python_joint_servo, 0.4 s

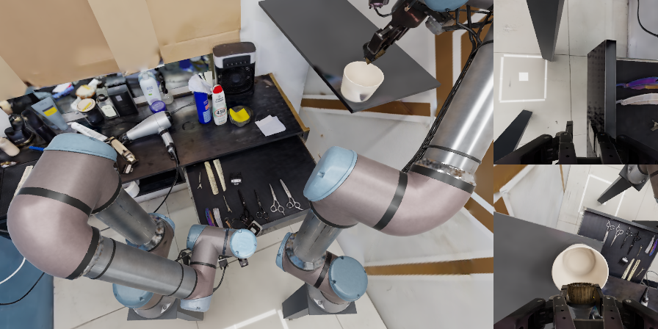R joints 60 -85 47 -58 -78 -63, 510 -377 584, 21 14 -97, -56 83 -1, 39. L joints -8 -94 149 -138 -78 -27, 149 15 0, 22 7 -97, 92 31 23, 25. Camera -134 -2 1035, 54 -2 -84, -3 -100 1
right.servo_j([1.050, -1.476, 0.813, -1.019, -1.354, -1.099])
right.gripper.move(0.039)
left.servo_j([-0.145, -1.649, 2.605, -2.417, -1.361, -0.464])
left.gripper.move(0.025)

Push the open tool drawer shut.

right.servo_j([1.099, -1.454, 0.857, -1.021, -1.447, -1.150])
right.gripper.move(0.000)
left.servo_j([-0.113, -1.590, 2.623, -2.501, -1.357, -0.430])
